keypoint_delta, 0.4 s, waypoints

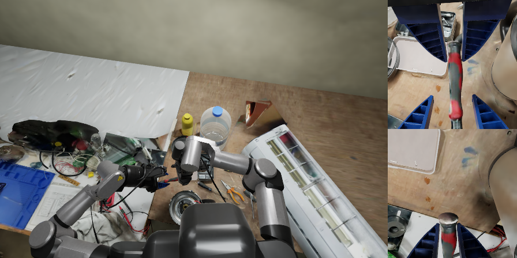R -79 989 286, -20 98 -4, 21 0 -98, 20. L -141 980 277, 66 74 13, 20 0 -98, 42. Camera 1150, -1 87 49, 100 1 0

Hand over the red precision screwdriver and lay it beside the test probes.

R500499501505500481497501519 L509508502499500506500500497
